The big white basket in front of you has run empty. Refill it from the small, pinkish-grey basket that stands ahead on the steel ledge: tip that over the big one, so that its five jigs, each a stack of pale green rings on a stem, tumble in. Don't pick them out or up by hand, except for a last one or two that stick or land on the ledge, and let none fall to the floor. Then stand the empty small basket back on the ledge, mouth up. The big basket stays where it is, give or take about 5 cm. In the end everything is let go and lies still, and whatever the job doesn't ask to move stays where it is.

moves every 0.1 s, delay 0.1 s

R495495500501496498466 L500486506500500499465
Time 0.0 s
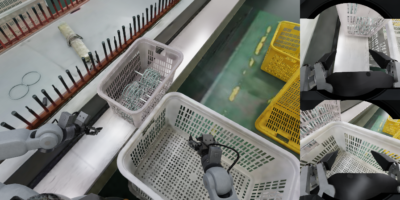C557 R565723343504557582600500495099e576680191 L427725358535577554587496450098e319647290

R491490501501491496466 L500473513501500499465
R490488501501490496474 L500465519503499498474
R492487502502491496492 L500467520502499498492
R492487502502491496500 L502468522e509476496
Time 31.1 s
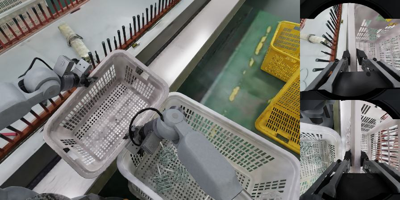C557 R470692324441580511432444546020e565624242 L436665390528570565582517446022e361596273

R497499517495499497490 L494514519496498495490e509499512
R496501521493498496490 L490521523494498494490
R496499516496499498490e493505526 L494511516497499496490
R496499517497500498490e495509526 L496510517497499496490e507501513
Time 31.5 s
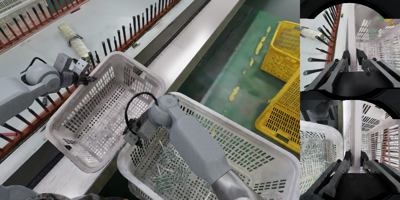C557 R470693329446584504428451549020e559621251 L432673396531574560584508447022e362597278

R496500519495499498490 L498515520496499495490e510502518
R495503523494499497490 L494522524495498494490
R496501517496500499490 L497511517497499496490
R496502517497500499490 L499511517497500496490
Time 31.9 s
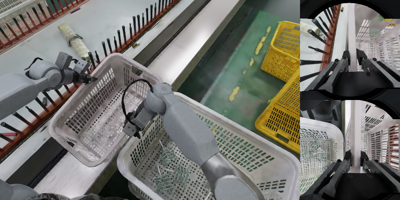C557 R470695335451587496424459551020e554622262 L430683403534576555586499448022e364600286

R497505520496500498490 L500516520497500496490e508506521
R497508523495500497490 L499523523496499495490e509509525
R497504516496500499490 L500513516498500497490
R496507515497500499490 L500513514498500497490
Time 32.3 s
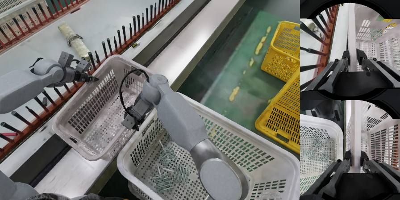C557 R469698341455589490422466553020e548623271 L429692409537578551586492449022e366603295

R496511515498500499490 L501515514498500497490
R496513514498501499490 L501518513498500497490
R497509511498501500490 L502513511
R497507508 L502509508e506503508
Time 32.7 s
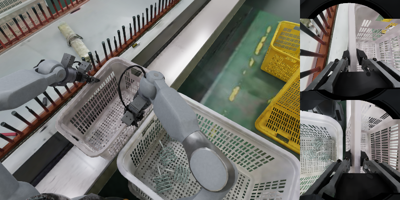C557 R469704346458590487421471554020e543625277 L428702414539579548586487450022e366607302

R497506505 L502506505501500499490e506501504
R497505504 L502504503
R497504503e502507505 L502504502
R497504502e502508505 L501503502
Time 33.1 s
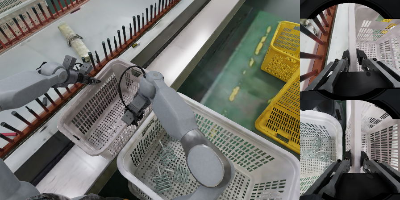C557 R469706347458590487421471554020e543626279 L428705415540578548586487450022e367608304

R496503501 L501503501
R496503501 L502503501500501499490
R496504501 L502505501
R496504500499500500490 L501507500
